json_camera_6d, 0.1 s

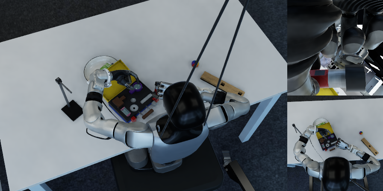R 56 -12 1381, -56 25 79, -81 5 -59, 15, tips -41 78 127, -39 107 127, -32 75 77, -47 78 73, -57 80 60. L -38 -41 1339, 81 58 -7, 45 -55 71, 38, tips 12 72 133, 10 123 131, 14 82 77, 29 84 75, 42 84 66. Camera 1305, 0 -51 -86
{"right": {"position": [0.056, -0.012, 1.381], "rotation": [0.182, 0.968, -0.171, -0.808, 0.048, -0.587], "gripper": 0.015, "thumb": [-0.041, 0.078, 0.127], "index": [-0.039, 0.107, 0.127], "middle": [-0.032, 0.075, 0.077], "ring": [-0.047, 0.078, 0.073], "little": [-0.057, 0.080, 0.060]}, "left": {"position": [-0.038, -0.041, 1.339], "rotation": [-0.375, 0.601, 0.706, 0.451, -0.547, 0.705], "gripper": 0.038, "thumb": [0.012, 0.072, 0.133], "index": [0.010, 0.123, 0.131], "middle": [0.014, 0.082, 0.077], "ring": [0.029, 0.084, 0.075], "little": [0.042, 0.084, 0.066]}}

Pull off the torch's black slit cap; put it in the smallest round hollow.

{"right": {"position": [0.042, -0.004, 1.376], "rotation": [0.352, 0.931, -0.098, -0.751, 0.218, -0.624], "gripper": 0.000, "thumb": [-0.041, 0.078, 0.127], "index": [-0.039, 0.107, 0.127], "middle": [-0.032, 0.075, 0.077], "ring": [-0.047, 0.078, 0.073], "little": [-0.057, 0.080, 0.060]}, "left": {"position": [-0.038, -0.041, 1.338], "rotation": [-0.375, 0.601, 0.706, 0.452, -0.547, 0.705], "gripper": 0.042, "thumb": [0.012, 0.073, 0.133], "index": [0.010, 0.123, 0.131], "middle": [0.014, 0.082, 0.077], "ring": [0.029, 0.084, 0.075], "little": [0.042, 0.084, 0.066]}}
